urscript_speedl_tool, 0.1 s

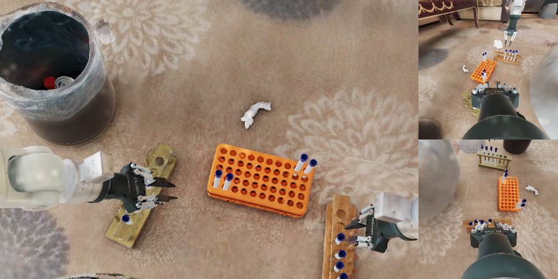R 285 1065 228, -34 94 7, 19 -1 98, 24. L -75 1009 302, 69 71 13, 17 1 -98, 25. Camera 1212, 0 92 38, 100 0 0

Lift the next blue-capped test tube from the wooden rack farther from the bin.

speedl(in_tool([-0.005, -0.005, 0.030, 0.00, 0.00, 0.00]), a=5) # right
rq_move(190) # right
speedl(in_tool([0.000, 0.000, 0.000, 0.00, 0.00, 0.00]), a=5) # left
rq_move(190) # left
